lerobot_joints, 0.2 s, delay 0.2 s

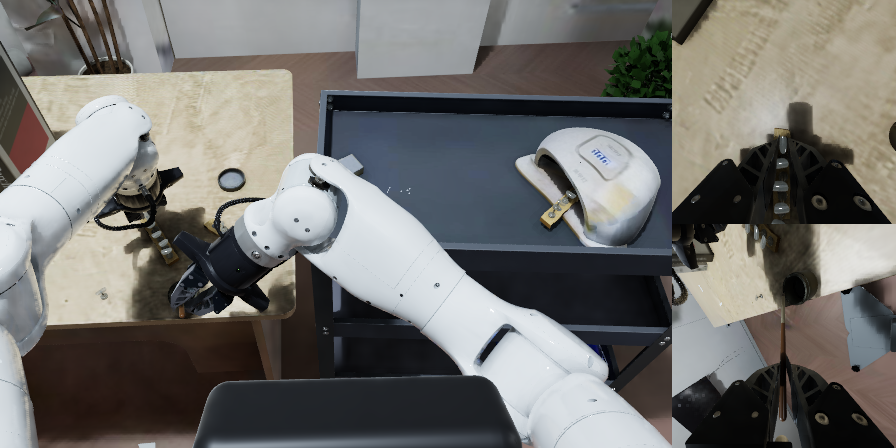R joints -45 -86 36 -75 157 25 -70, 365 211 130, -19 71 -68, -35 -70 -63, 4. L joints 16 -61 6 -39 -147 33 53, 590 323 30, 21 15 -97, 57 -82 0, 8. Camera 4 12 832, 58 -2 -82, -2 -100 1
{"right_j1.pos": -45.2, "right_j2.pos": -86.4, "right_j3.pos": 35.9, "right_j4.pos": -74.8, "right_j5.pos": 157.0, "right_j6.pos": 24.6, "right_j7.pos": -70.0, "right_grip.pos": 5, "left_j1.pos": 16.4, "left_j2.pos": -61.3, "left_j3.pos": 6.1, "left_j4.pos": -38.9, "left_j5.pos": -146.5, "left_j6.pos": 33.1, "left_j7.pos": 52.5, "left_grip.pos": 10}

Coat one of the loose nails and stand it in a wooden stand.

{"right_j1.pos": -45.2, "right_j2.pos": -86.4, "right_j3.pos": 35.9, "right_j4.pos": -74.8, "right_j5.pos": 157.0, "right_j6.pos": 24.6, "right_j7.pos": -70.0, "right_grip.pos": 0, "left_j1.pos": 16.4, "left_j2.pos": -60.5, "left_j3.pos": 6.0, "left_j4.pos": -39.7, "left_j5.pos": -146.7, "left_j6.pos": 33.3, "left_j7.pos": 52.3, "left_grip.pos": 27}
